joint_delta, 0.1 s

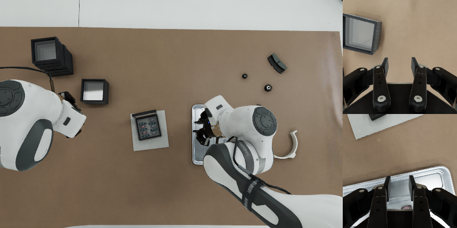R joints -13 12 39 -130 17 150 -65, 503 -113 60, 4 33 -94, 98 -22 -3, 31. L joints -5 -3 -11 -125 1 126 63, 526 297 151, 3 1 -100, -97 -23 -3, 44. Camera 427 7 886, 15 -3 -99, 0 -100 3

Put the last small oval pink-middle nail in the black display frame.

R432482536457613514313499 L500500500500500500500499
